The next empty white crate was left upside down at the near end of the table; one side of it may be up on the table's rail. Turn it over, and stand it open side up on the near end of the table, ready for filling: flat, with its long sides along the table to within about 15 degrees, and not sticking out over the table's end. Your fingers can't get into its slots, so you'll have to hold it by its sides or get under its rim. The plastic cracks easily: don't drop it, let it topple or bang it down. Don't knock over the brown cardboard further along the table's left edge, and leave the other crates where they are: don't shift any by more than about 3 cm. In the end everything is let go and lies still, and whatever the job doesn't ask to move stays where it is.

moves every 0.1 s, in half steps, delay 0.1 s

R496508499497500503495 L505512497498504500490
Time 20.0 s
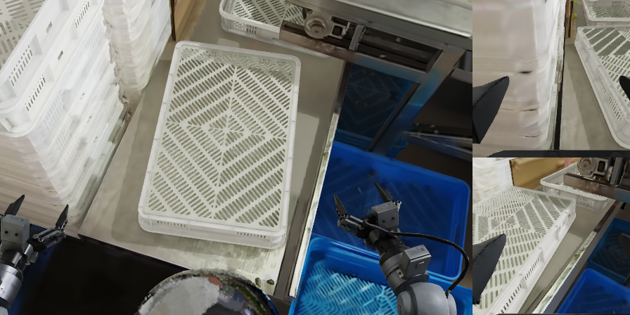C563 R579752362473528592596500528099e601723204 L413759354520526595598502479099e412730194

R492518498492500509495 L511524496496506501490
R485534495484500515484 L520548492493512503468
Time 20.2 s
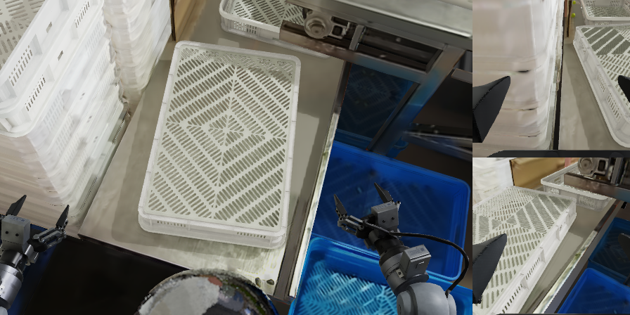C563 R579754362473529592596503528095e601723204 L414761353521527594597502477091e411730194

R477544495481500521487 L529564490491518502473
R482532496487500514490 L516550493494512501481
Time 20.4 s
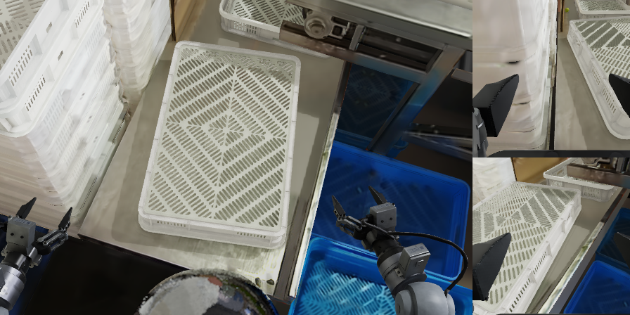C563 R577758362470533590596512527085e601724205 L418766352527530592596502471069e409729195

R482534496487500514484 L517548496493512503469
R478542495484500519486 L529558496491516502473
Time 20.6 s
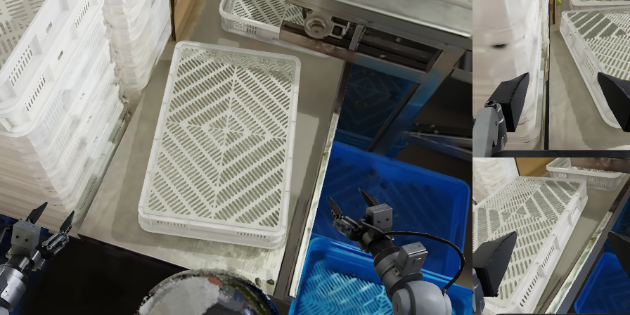C563 R575761361469536588595517526079e601725206 L419770352530531590594502467058e407729197

R480540496484500517490 L525556497491514502481
R483538494484502517483 L529552508493512503479
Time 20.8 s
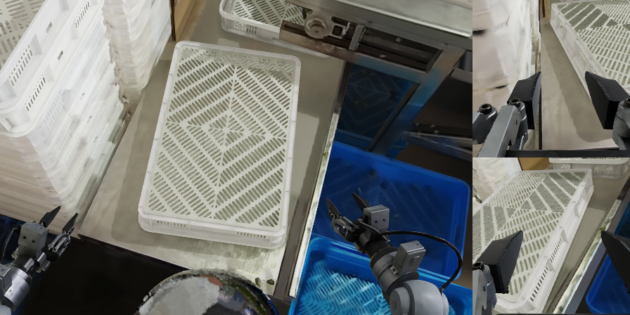C563 R573765361467539586594525525070e600726207 L422776352535535587593501462040e405730199

R480540496482502519486 L539550519493512503483
R480542496484500519490 L541548519494512501488
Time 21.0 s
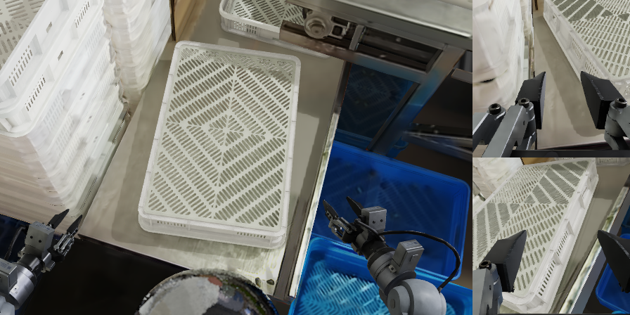C563 R571769360464542583592533523059e600727208 L426781353538537585591502458026e404731202

R482538496484500517483 L540546525493510503488
R483540494484500517485 L544546532493508503490
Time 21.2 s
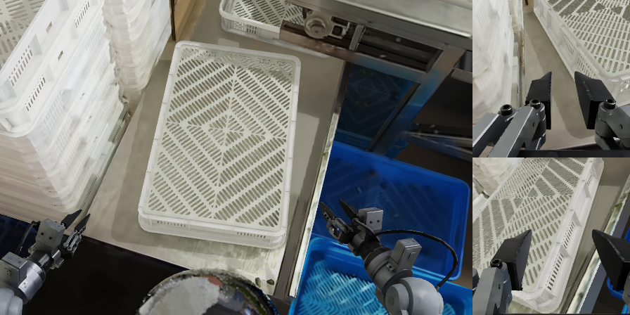C563 R570773360462544581590539521053e600729209 L430786356541539582589501455021e403734206

R480540496484502517490 L549544537495508503493
R488528497489502512500e518496512 L530530523
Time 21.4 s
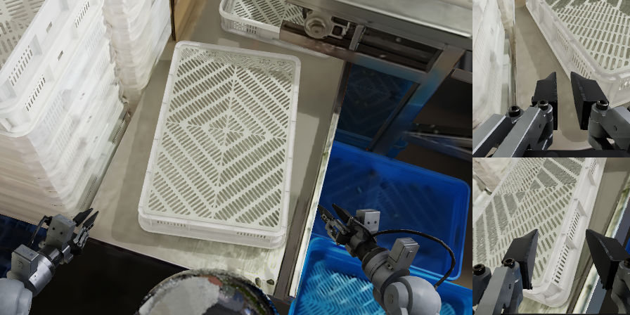C563 R568776359459546579587546518043e600729210 L436790359544541580588502452015e403736210

R488526497489500512486e525492516 L528530522496504501493
R485536495485498513486 L537538528493506503493
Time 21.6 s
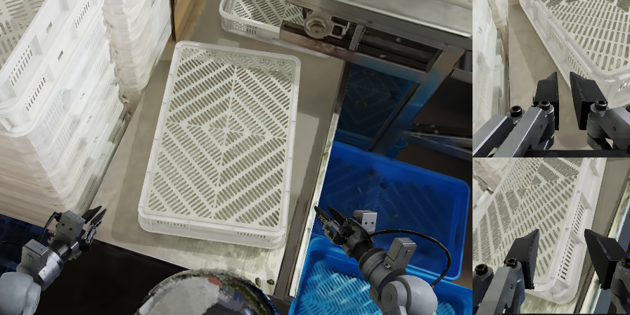C563 R567778359458547578585550516040e601729212 L438792361544542579587502451012e403739214

R481546494482500517489 L548542535496508501500
R478546495481502521483 L540540531496506501494
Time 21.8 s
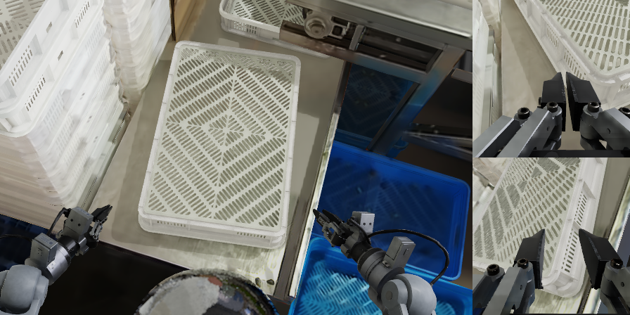C563 R565783359455549574582556513030e601730213 L443796365546543577585502448006e404741219

R479548493479502522486e527496528 L534534524496506501495
R483540494484500517490e541486529 L523524517
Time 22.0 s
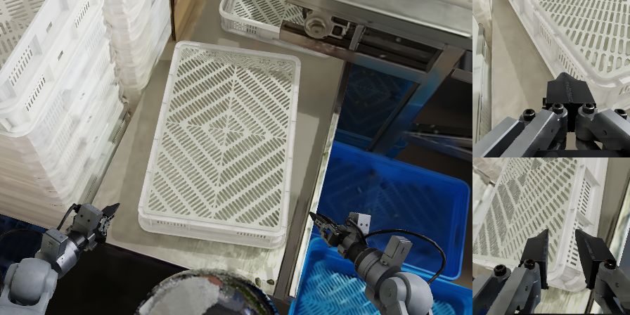C563 R563787358451550571576564508019e603730216 L447799367548545576584501446000e405743223

R489536496488498510488 L510514508
R487532495488500510490 L503508503
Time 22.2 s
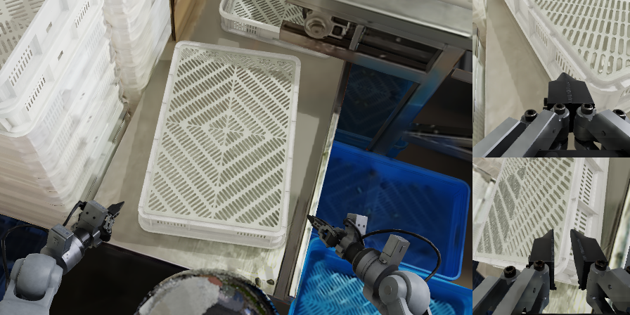C563 R562791358449551569574567506014e605730218 L448801368548545575584501446000e405744224

R488526497490500510494e526490522
R490520498492500509500e536482524 L502502500
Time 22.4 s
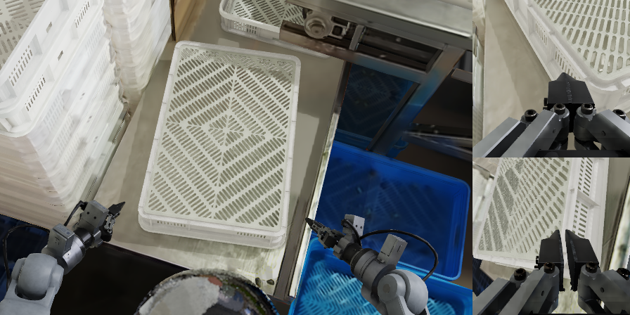C563 R560793358447551567571570503005e608729220 L448801368548545575584501446000e405744224

R495520497493500505500 L502502500
R494514499495500503500
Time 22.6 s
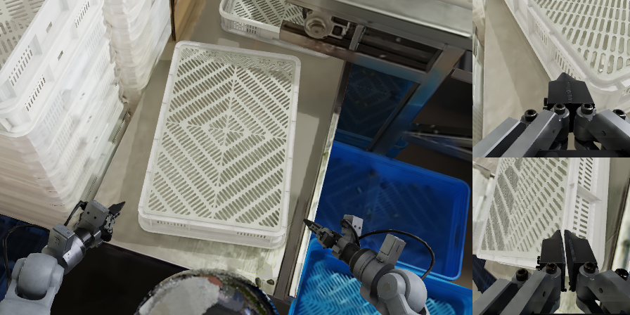C563 R560795357446552566570571501005e610728221 L448801368548545575584501446000e405744224

R496512499495500505494e525486518
R494512499494500507494e530482523
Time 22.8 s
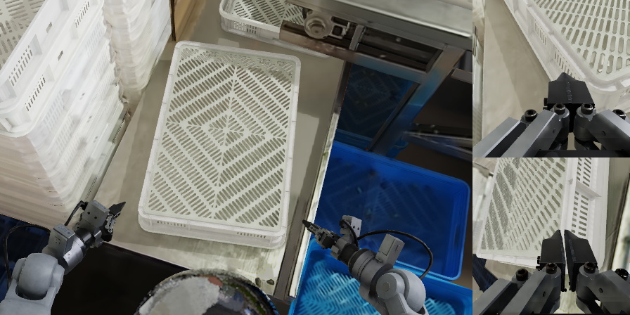C563 R559795357445552565568573500002e611727223 L448801368548545575584501446000e405744225

R497518497493500505500
R496512499
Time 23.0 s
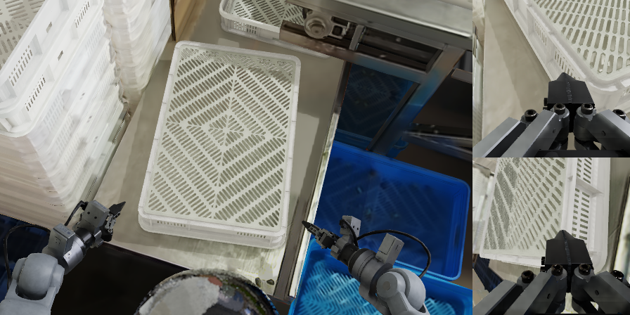C563 R559797357444552564567574498000e613726224 L448801368548545575584501446000e405744225

R498504500e514490511
R498502502e514490509
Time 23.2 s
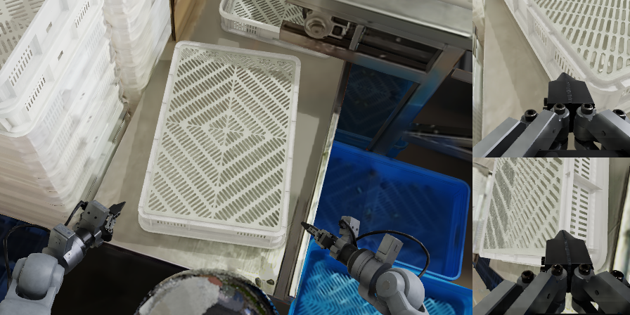C563 R559797357444552564566575497000e614726225 L448801368548545575584501446000e405744225

hold
hold
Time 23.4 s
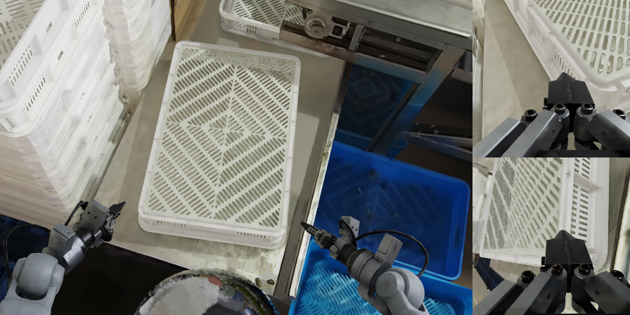C563 R558798357443553563567575498000e615725226 L448801368548545575584501446000e405744225

hold
hold
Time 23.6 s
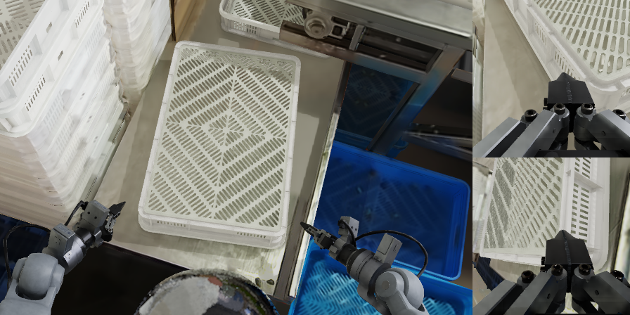C563 R559798357443553563567575498000e615725226 L448801368548545575584501446000e406745225

R500508500 L500512500
R498516498 L502522498
R495534497 L502544498
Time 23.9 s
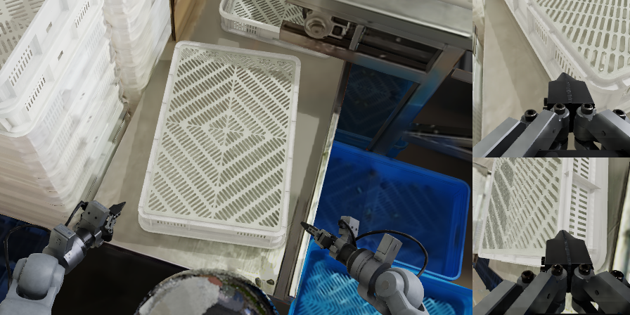C563 R559799357444553564567574497000e615726226 L448803368548545575584501446000e406745225

R492548498e500510520 L502562498
R490554498e497512522 L503570497
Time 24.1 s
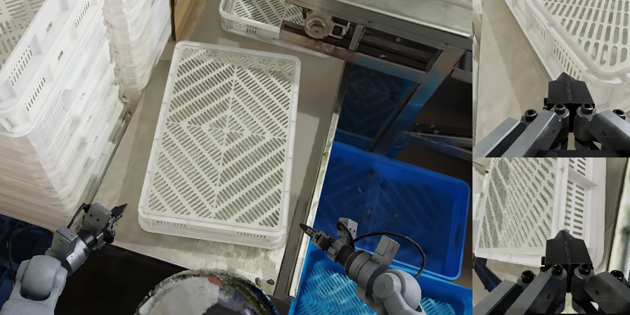C563 R558803357444552564567574498000e614727228 L449809369548545575584501446000e408746226

R488554497 L505568495
R482538500 L511548496
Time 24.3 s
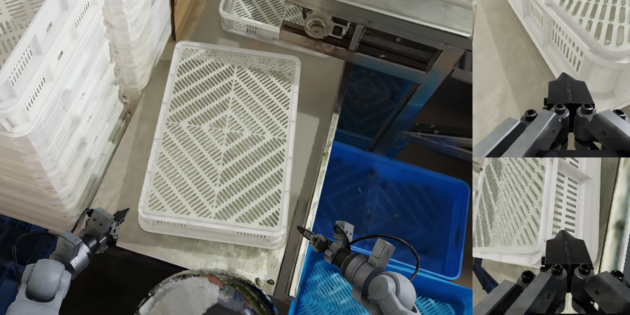C563 R557808357444553564567574498000e613728229 L450815368548545575584501446000e409747227

R477524501 L517532498
R475508503 L523512499
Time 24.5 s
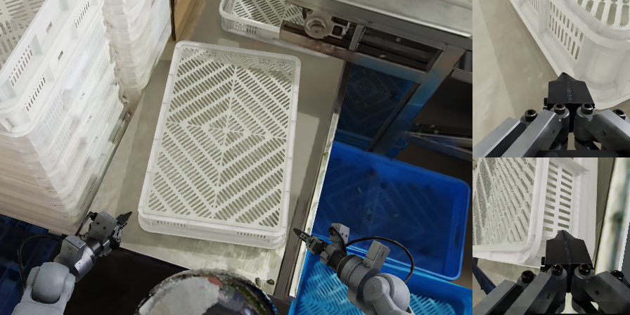C563 R555811357444553564567574498000e612730230 L451819368548545575584501446000e411748228

R475504503 L523502499
R476500497 L518496494
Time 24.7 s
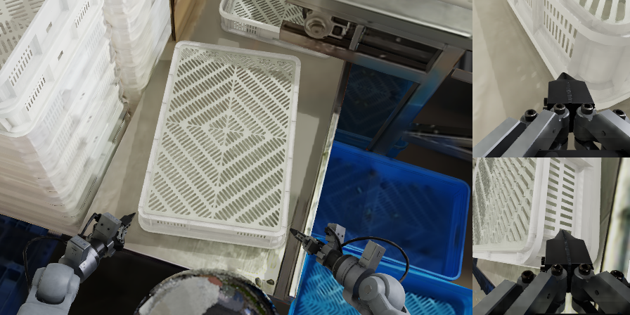C563 R553812357444553564567574497000e611731230 L453820368548545575584501446000e412749228

R477496491 L515496489
R472494469 L512496474
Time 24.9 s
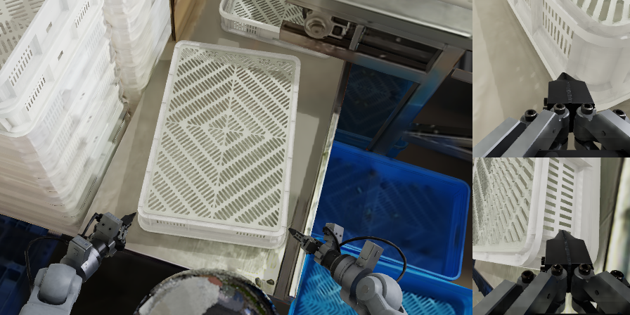C563 R553812358445554564568573497000e611731230 L453819368546545576585502447000e412749227

R468496450 L506498462
R463496433 L503498449
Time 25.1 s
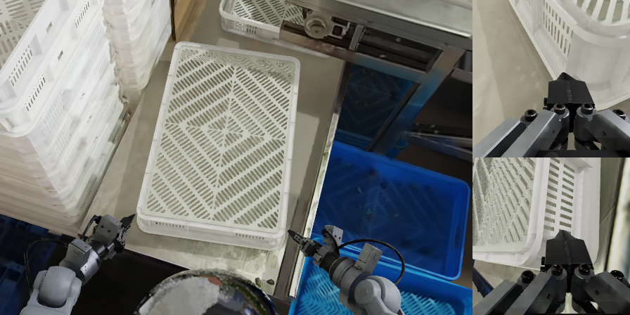C563 R552812354446554565568573497000e611730227 L451820365546546576585502447000e412748225

R461496424 L504496446
R460494420 L502494445
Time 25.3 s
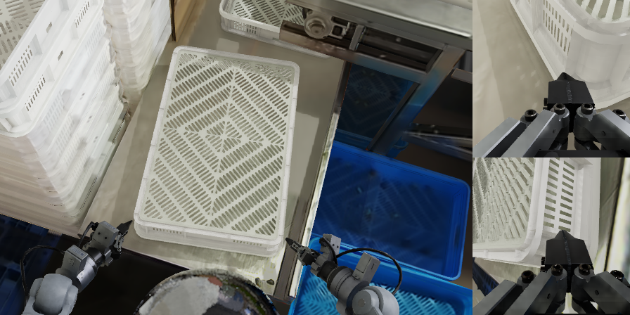C563 R550812347446554565568573497000e611728223 L450820360546546576585502447000e410746221

R458494421 L502494445
R458494421 L502494445
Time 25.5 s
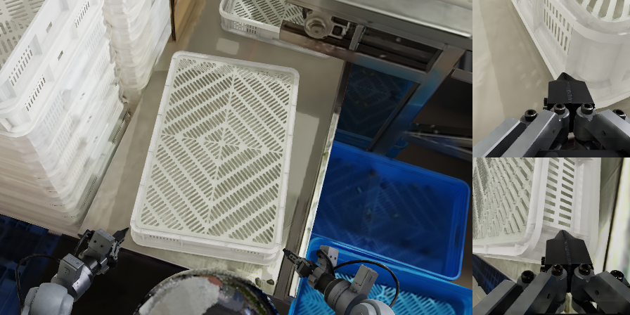C563 R548812340446554565568573497000e611725218 L448820355546546576585502447000e409744217

R458494421 L504494446
R458492419 L504494446
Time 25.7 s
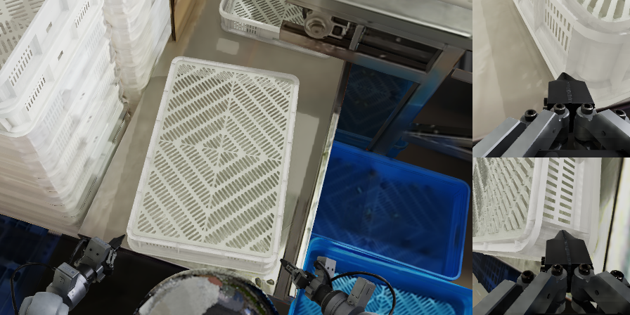C563 R546813334446554565568573497000e610723214 L446820350546546576585502447000e408742214

R458492419499496504500 L504494444
R456492419499496504500 L502494443
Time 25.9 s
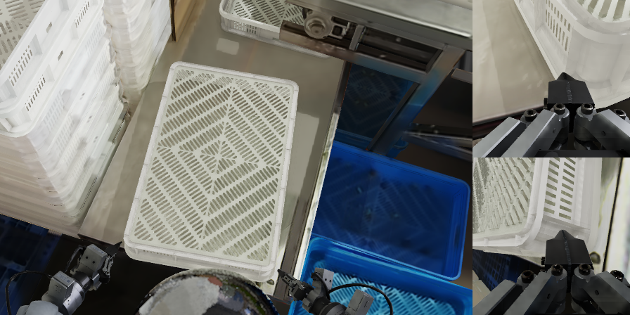C563 R544813327446554565569573497000e610720210 L445820345546546576585502447000e408739210

R456492419499496506500 L502496443
R456492421499496506500 L504496446
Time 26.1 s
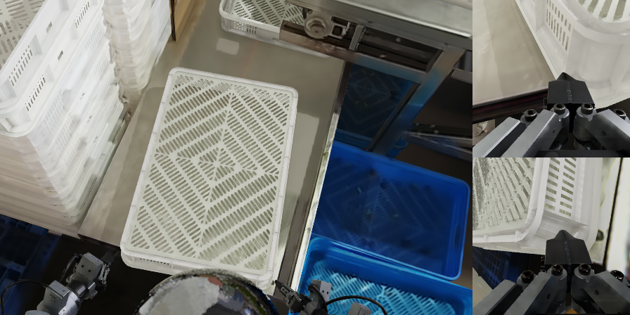C563 R542813320446554565569573497000e610717206 L443820340546546576585502447000e407737207

R457492423499496506500e484476460 L505496448
R468492438501498506500e487480466 L503494460
